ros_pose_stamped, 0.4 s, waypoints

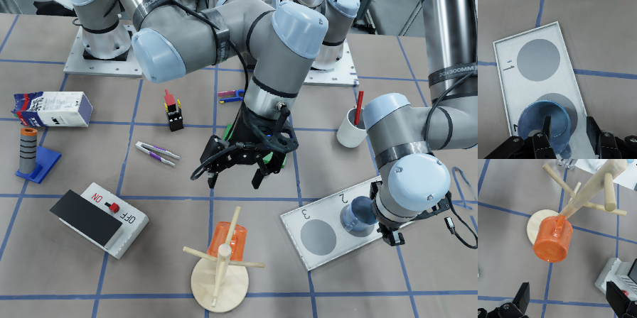R 626 36 237, 36 -25 -90, 15 -94 32, 88. L 643 387 103, -14 29 -95, 99 12 -11, 44. Camera 881 -1 772, -51 8 -86, 2 100 8
right_pose: {position: {x: 0.6259, y: 0.0356, z: 0.2368}, orientation: {x: 0.969, y: 0.103, z: 0.170, w: 0.145}}
right_gripper: {position: 0.0880}
left_pose: {position: {x: 0.6428, y: 0.3869, z: 0.1026}, orientation: {x: -0.660, y: -0.734, z: -0.063, w: 0.150}}
left_gripper: {position: 0.0440}

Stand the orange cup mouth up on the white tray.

right_pose: {position: {x: 0.6736, y: 0.0580, z: 0.1792}, orientation: {x: 0.959, y: 0.047, z: 0.170, w: 0.220}}
left_pose: {position: {x: 0.6428, y: 0.3869, z: 0.1026}, orientation: {x: -0.660, y: -0.734, z: -0.062, w: 0.151}}
left_gripper: {position: 0.0442}
